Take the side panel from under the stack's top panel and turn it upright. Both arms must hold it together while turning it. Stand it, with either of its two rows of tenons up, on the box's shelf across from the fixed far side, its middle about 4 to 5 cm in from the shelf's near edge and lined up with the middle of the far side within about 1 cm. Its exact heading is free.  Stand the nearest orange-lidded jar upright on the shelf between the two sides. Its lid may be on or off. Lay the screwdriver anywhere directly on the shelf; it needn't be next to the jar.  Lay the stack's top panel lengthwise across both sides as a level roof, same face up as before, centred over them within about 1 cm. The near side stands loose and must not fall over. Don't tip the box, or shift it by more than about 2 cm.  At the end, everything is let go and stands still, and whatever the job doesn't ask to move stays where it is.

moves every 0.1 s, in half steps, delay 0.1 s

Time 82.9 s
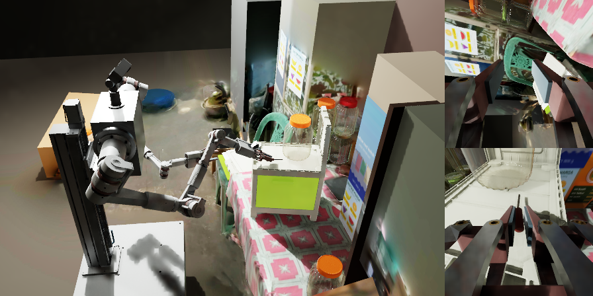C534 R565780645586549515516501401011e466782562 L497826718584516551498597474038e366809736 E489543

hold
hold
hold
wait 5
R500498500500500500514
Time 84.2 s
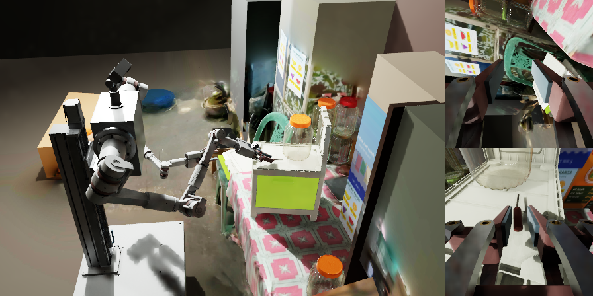C534 R565780644586550514516500401023e467782562 L497826718584516551498597474038e366809736 E489543

R484458498502500500505
R472458497514498499500
R463464496524498498500
R451482489538496500500e475546454
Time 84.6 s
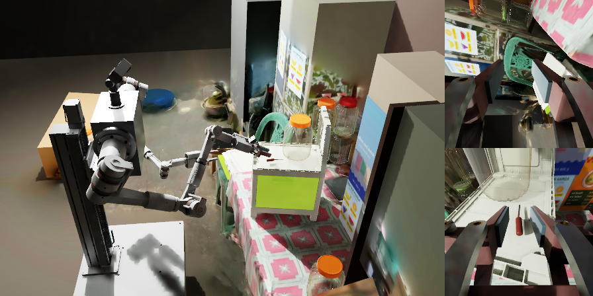C534 R560770644586547518517507402030e466783560 L497826718584516551498597474038e366809736 E489543

R439490488550494499500e459562436
R436498480552496499500
R432500483554496501500
R430502483556494501500
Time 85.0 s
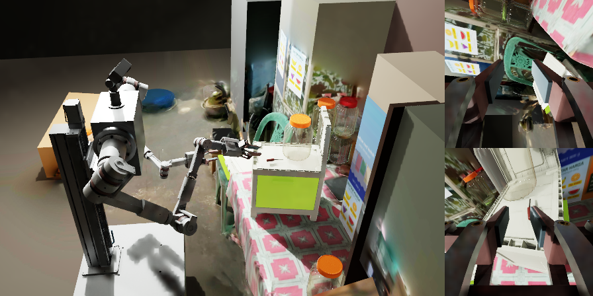C534 R547767642586536537521542412030e456795549 L497826718584516551498597474038e366809736 E489543

R430502481556494499500
R430504481556496501500
R430504481556494501500
R438506482548494499500
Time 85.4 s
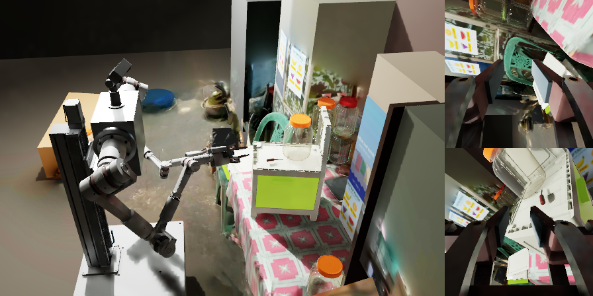C534 R533765640584514553525576440030e434808537 L497826718584516551498597474038e366809736 E489543

R446508483540496502500
R463506490528498501500e414514488
R477506494516500500500e438508500
R490504497508500501500
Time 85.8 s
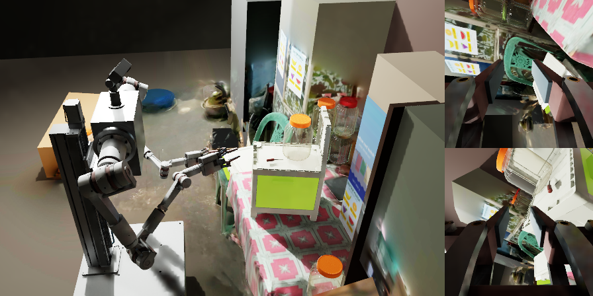C534 R523765637582499557527589463030e415814529 L497826718584516551498597474038e366809736 E489543

hold
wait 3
B501504500
B501509500
B501514499
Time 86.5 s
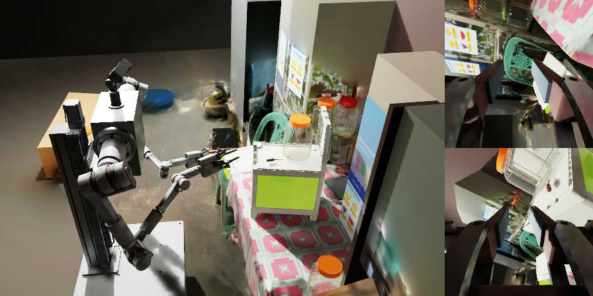C534 R522766636582498557527590464030e412814529 L497826718584516551498597474038e366809737 E489543

B501518498
B501519498
B502519499
B502519499
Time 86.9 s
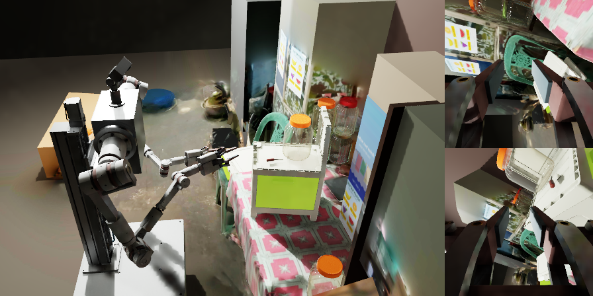C534 R522766640582498557527590464030e412814533 L497826722584516551498597474038e365809741 E489543

B502519498
B502519498
B502520498
B502520498
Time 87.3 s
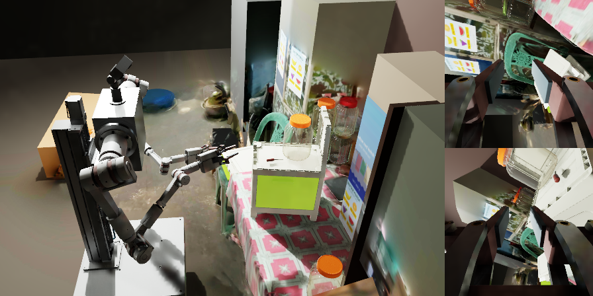C534 R521766645582498557527590464030e411814538 L497826727585516551498597474038e365809745 E489543

B502520498
B502520498
B502519498
B502519498
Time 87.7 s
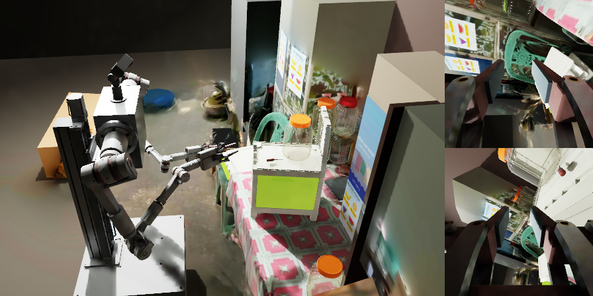C534 R521766649582498557526590464030e411814543 L497826731585516551498597474038e366809750 E489543

B502519498
B502519498
B502519498
B502519498
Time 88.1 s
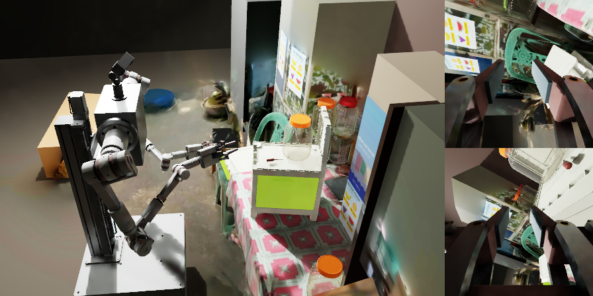C534 R521766654583498556526590464030e410814547 L497826735585516550497597474038e366809755 E489543

B502520498
B502520498
B502520498
B502520498
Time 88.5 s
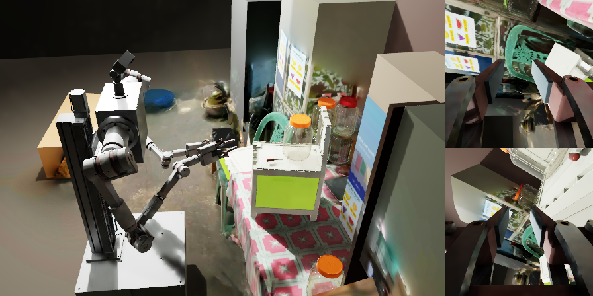C534 R521766658583498556526590464030e410814552 L497826740585516550497597474038e366809760 E489543

B501519498
B501519498
B502519498
B502519498
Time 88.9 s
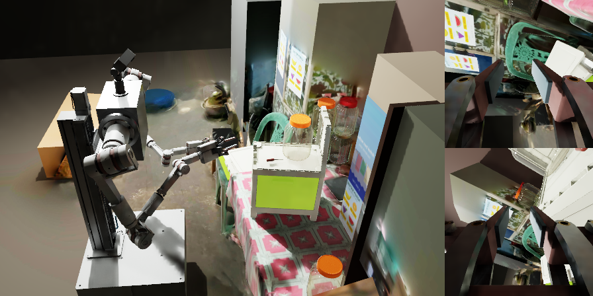C534 R521766662583498556526590464030e409814557 L497826744585516550497597474038e366809765 E489543

B502519498
B502520498
B502520498
B502520498
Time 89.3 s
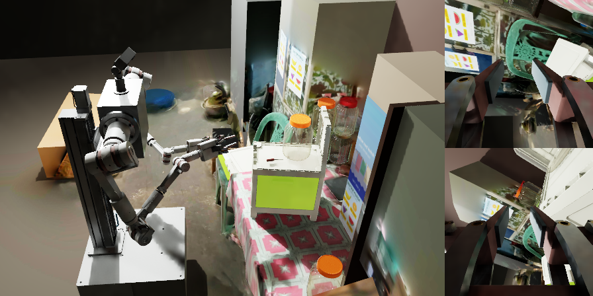C534 R521766667583498556526590464030e409814562 L498826749585516550497597474038e366809770 E489543

B502520498
B502519498
B502519498
B502519498
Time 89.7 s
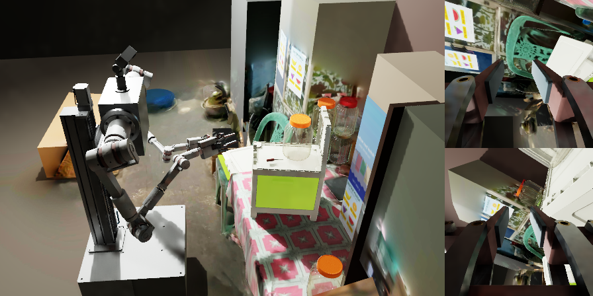C534 R521766671583498555526590464030e408814566 L498826753586516549497597474038e367809775 E489543

B502519498
B502519498
B501519498
B501520498
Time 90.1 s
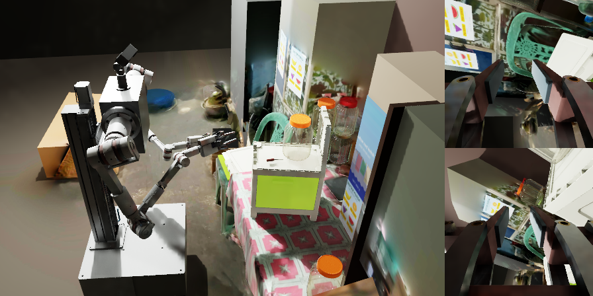C534 R521766676583498555526590464030e408814571 L498826758586516549497597474038e367809780 E489543

B502520498
B502520498
B502519498
B502519498
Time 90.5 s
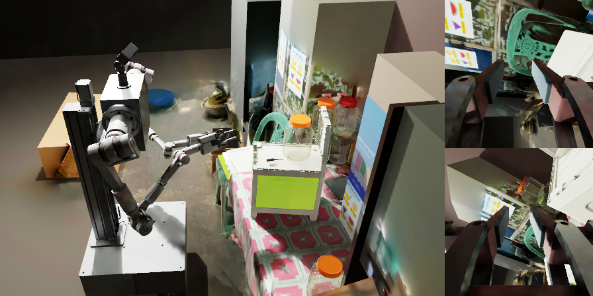C534 R520766680584498555526590464030e408814576 L498826762586516549497597474038e367809785 E489543

B502519498
B502519498
B502520498
B502520498
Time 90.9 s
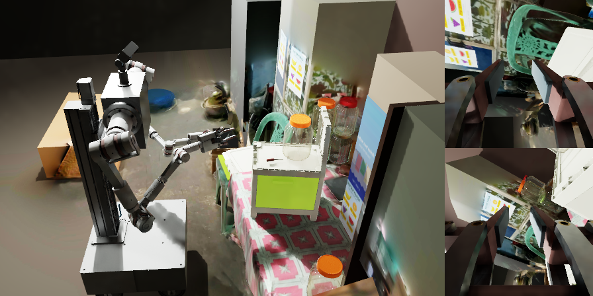C534 R520766684584498555525590463030e407814581 L498826767586516548497597474038e367809790 E489543

B502520498
B502519498
B502519498
B502519498
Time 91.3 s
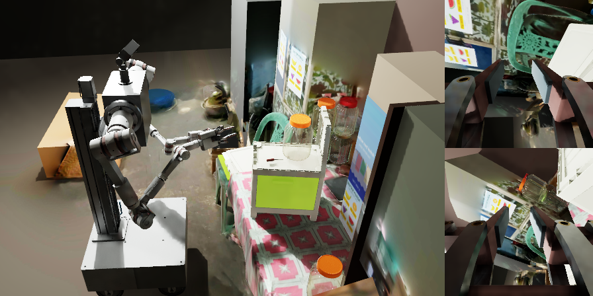C534 R520766689584498554525590463030e407814586 L499826771586516548497597474038e368809795 E489543

B502519498
B501520498
B501520498
B501520498
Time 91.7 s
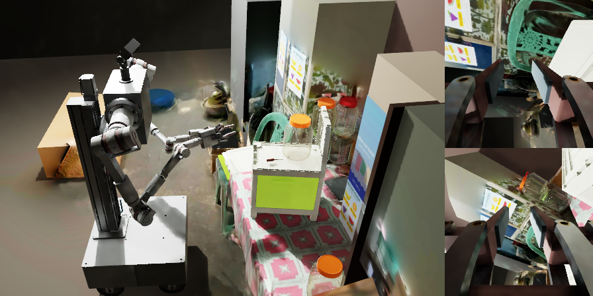C534 R520766693584498554525590463030e406814590 L499826776586516548497597474038e368809799 E489543

B502520498
B502519498
B502519498
B502519498
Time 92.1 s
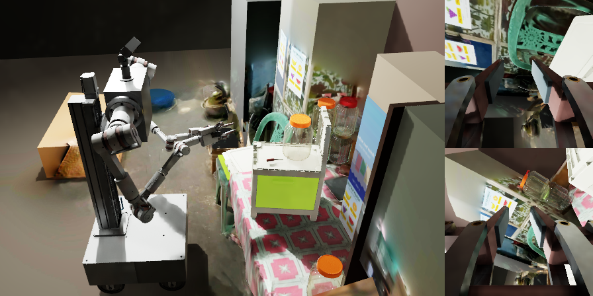C534 R520766698584498554525590463030e406814595 L499826780586516548497597474038e368809804 E489543

B502519498
B502519498
B502519498
B502519498
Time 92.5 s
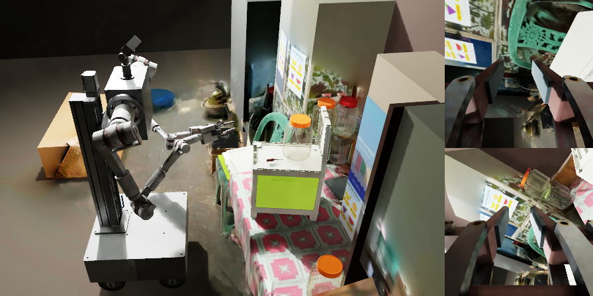C534 R520766702585498553525590463030e406814600 L499826785587516547497597474038e369809809 E489543

B502519498
B502520498
B502520498
B502520498
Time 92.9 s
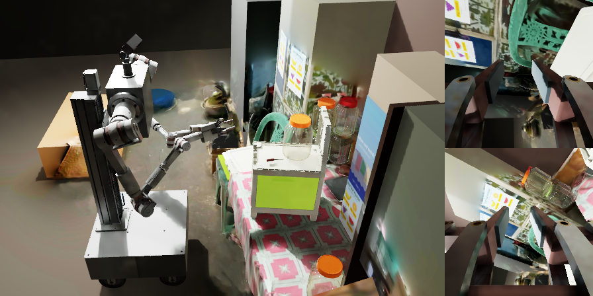C534 R520766706585498553525590463030e405814604 L500826789587516547496597474038e369809814 E489543

B502520498
B502519498
B502519498
B502519498
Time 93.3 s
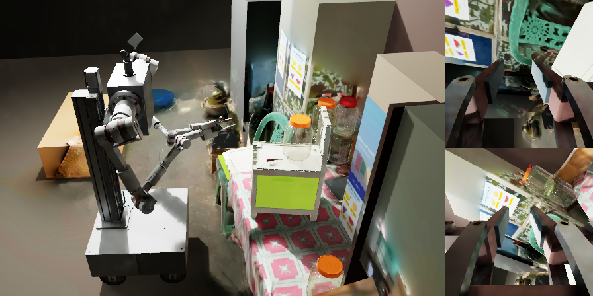C534 R520766711585498553525590463030e405814609 L500826794587516547496597474038e370809819 E489543

B501519498
B501520498
B501520498
B502520498
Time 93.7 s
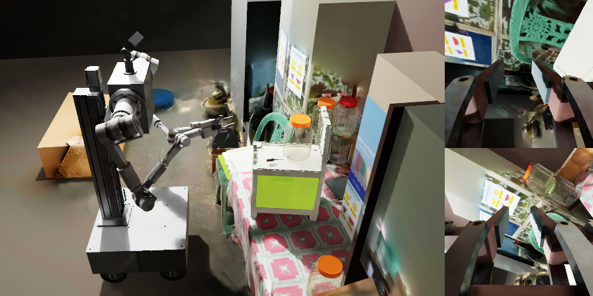C534 R520766715585498553525590463030e405814614 L500826798587516547496597474038e370809824 E489543

B502519498
B502519498
B502519498
B502519498
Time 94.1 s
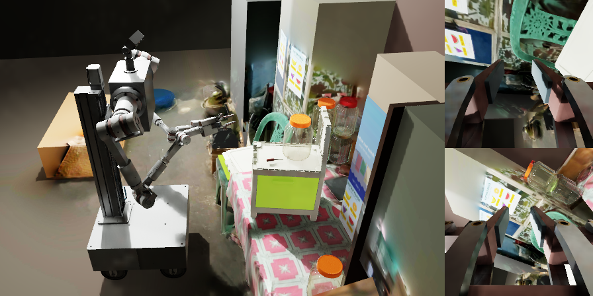C534 R520766720585498552524590463030e404814619 L500826803587516546496597474038e370809829 E489543

B502520498
B502520498
B502515499
B501509499
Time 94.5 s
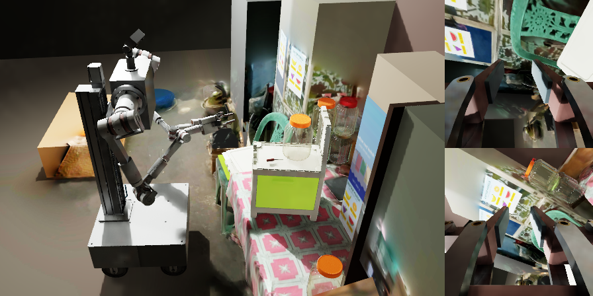C534 R520766724585498552524590463030e404814623 L501826807587516546496597474038e371809833 E489543

hold
hold
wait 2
R500514500e502514500 L500512500e500514498
R500528500e502528500 L500526500e500528498
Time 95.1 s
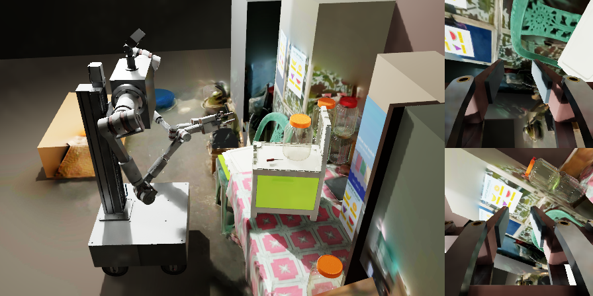C534 R520766725585498552524590463030e404815625 L501826808587516546496597474038e371810835 E489543

R500536500e500536500 L500536500e500536500
R500534500e500534500 L500536500e500536500
R500534500e500536500 L500536500e500536500
R500536500e500536500 L500536500e500536500
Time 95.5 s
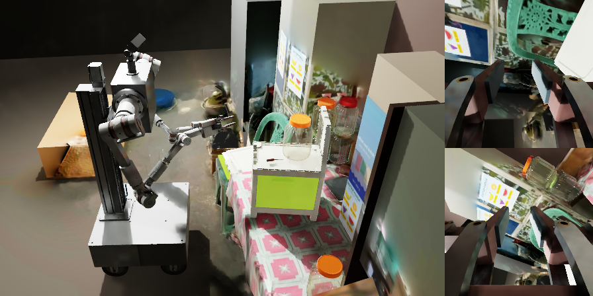C534 R520773725585498552524590463030e404821625 L501832808587516546496597475038e371816835 E489543

R500536500e500536500 L500536500e500536500
R500536500e500536500 L500536500e500536500
R500536500e500536500 L500536500e500536500
R500536500e500536500 L500536500e500536500
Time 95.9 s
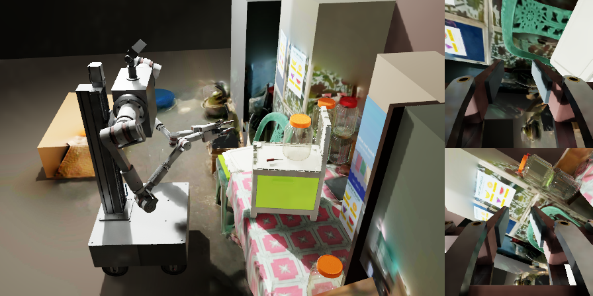C534 R520780725585498552524590463030e404828625 L501839808587516546496597475038e371823835 E489543

R500536500e500536500 L500536500e500536500
R500536500e500534500 L500536500e500536500
R500536500e500536500 L500536500e500536500
R500536500e500536500 L500536500e500536500
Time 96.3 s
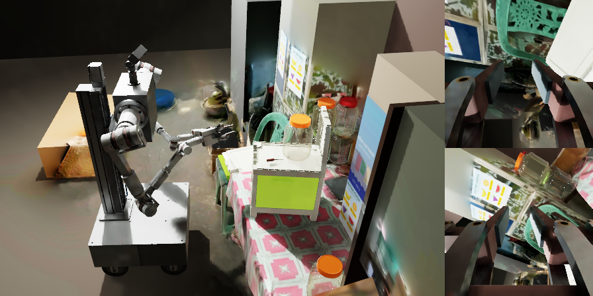C534 R520787725585498552524590463030e404835625 L501846808587516546496597475038e371830835 E489543

R500536500e500536500 L500536500e500536500
R500536500e500534500 L500536500e500536500
R500536500e500534500 L500536500e500536500
R500534500e500536500 L500534500e500536500
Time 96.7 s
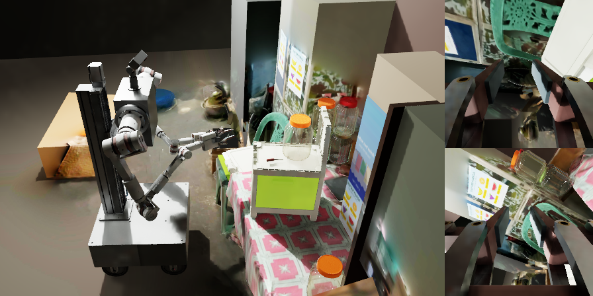C534 R520794725585498552524590463030e404842625 L501853808587516546496597475038e371837835 E489543

R500536500e500536500 L500534500e500536500
R500536500e500536500 L500536500e500536500
R500536500e500536500 L500536500e500536500
R500536500e500536500 L500536500e500536500
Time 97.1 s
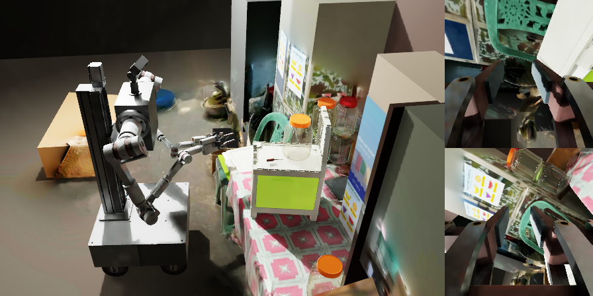C534 R520801725585498552524590463030e404849625 L501860808587516546496597475038e371844835 E489543

R500536500e500536500 L500536500e500536500
R500536500e500534500 L500536500e500536500
R500536500e500536500 L500536500e500536500
R500522500e500524500 L500524500e500524500
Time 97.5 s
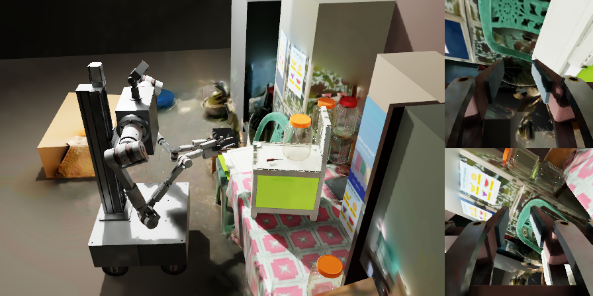C534 R520808725585498552524590463030e404855625 L501867808587516546496597475038e371850835 E489543

R500512500e500512500 L500512500e500512500
R500506500e500506500 L500506500e500506500
R500506500e502508502 L500506500e500508500
R500506500e502510502 L500504500e502510500
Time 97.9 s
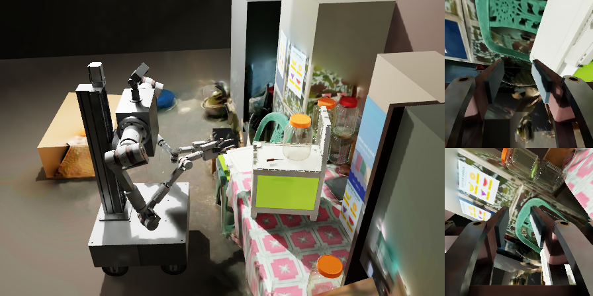C534 R521810725585498552524590463030e404858625 L501870808587516546496597475038e371853835 E489543

R500506500e503512504 L500506500e500512500
R500506500e500508502 L500506500e500510500
R498504500e502506500 L500504500e500506500
R500506500e502508502 L500506500e502508500
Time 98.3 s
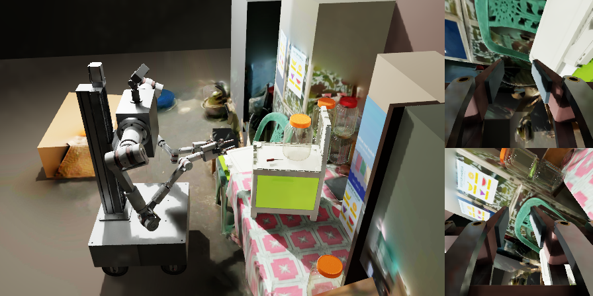C534 R521811725585498552524590463030e404859625 L501871809587516546496597475038e371854835 E489543

R500506500e503510504 L500506500e500510500
R500506500e503512504 L500506500e500512500
R500506500e502510502 L500506500e500510500
R500506500e502506502 L500506500e500506500
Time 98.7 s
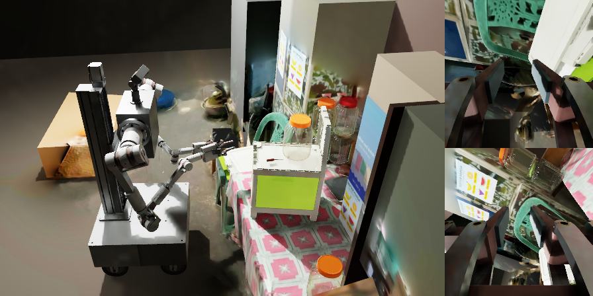C534 R521812725585499552524590463030e404860625 L501872809587516546496597475038e371855835 E489543

R500506500e502508502 L500506500e500508500
R500506500e503510504 L500506500e500510500
R500504500e503512504 L500506500e500512500
R500504500e502510502 L500506500e500510500
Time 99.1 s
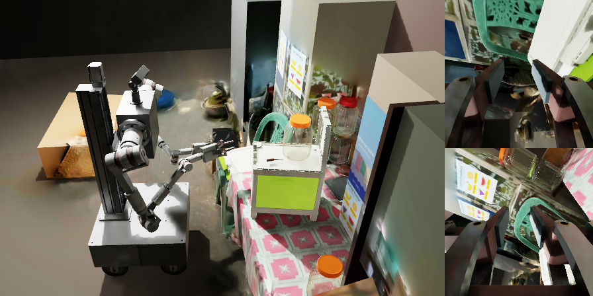C534 R521813725585498552524590463030e404861625 L501873808587516546496597475038e371856835 E489543

R500506500e500506500 L500506500e500506500
R500506500e502508502 L500506500e500508500
Re502508502 Le500508502
Re503508504 Le500508502
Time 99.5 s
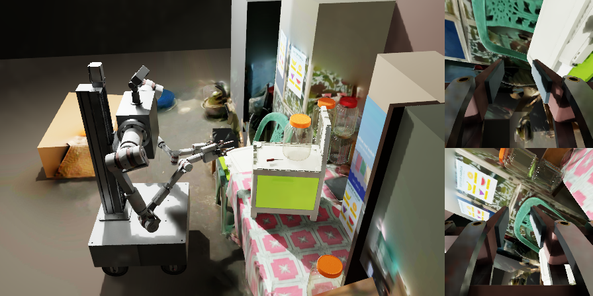C534 R521813725585498552524590463030e404861625 L501874808587516546496597475038e371856835 E490544

Re503508504 Le500508500
Re503508504 Le500508500
Re503508504 Le500508500
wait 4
E656543
E656543
E614518
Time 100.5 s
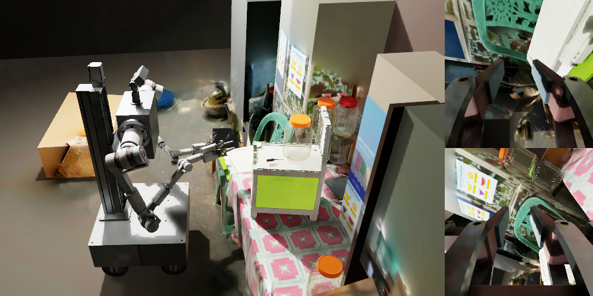C534 R521813725585498552524590464030e404861625 L501874808587516546496597475038e371856835 E500548

E544502
E507501
hold
hold
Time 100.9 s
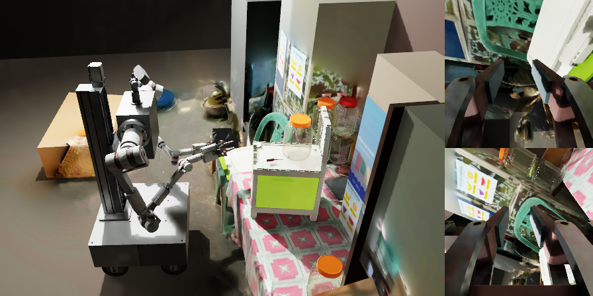C534 R521813725585498552524590464030e403861625 L501874808587516546496597475038e371856835 E520552

R494508509504500500500 L499502502499502502500
R490514515510500497500 L499504502
R480530529519502497500 L500506506503508503500
R472542543526504495500 L499510508504512506500
R462566552528504500500 L497514514503516508500
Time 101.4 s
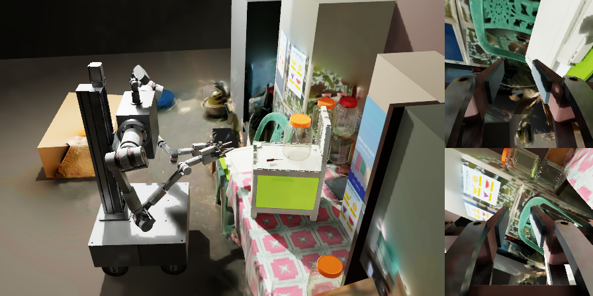C534 R518817729586490550528592472030e393861630 L501875809589517542493597475038e370855839 E520552

R457582554530502506500 L497518514503518508500
R459598544523498518500 L494522519506522511500
R465606533514496525500 L494524519507526514500
R469612518502492533500 L493524523507530514500
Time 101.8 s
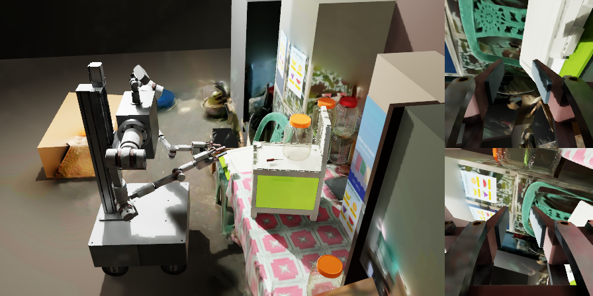C534 R509835740587487548520597490030e371856645 L500879812593523529482596480038e369847854 E520552

R474622505494486543500 L492526525509532514500e524422617
R477616497487484542505 L494528526509532514500
R485612494484484539505e561524430 L496528522507530514500
R495600502489486532505 L497526523508526512500
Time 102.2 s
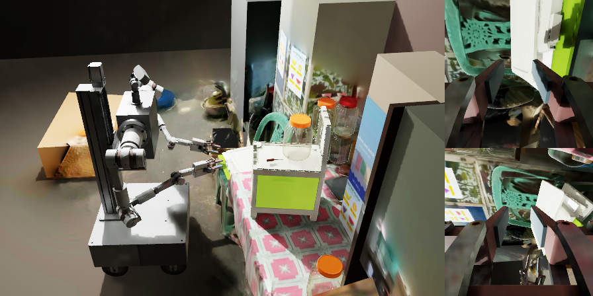C534 R504860741581516556490598485032e376859635 L499885816594532509469594491038e374832876 E520552

R505592509491490527500 L500526522507524509500
R519580516493494517500 L502526516505520509500
R530568523496496509500 L505526515506516507500
R536560529 L507524509505510504500
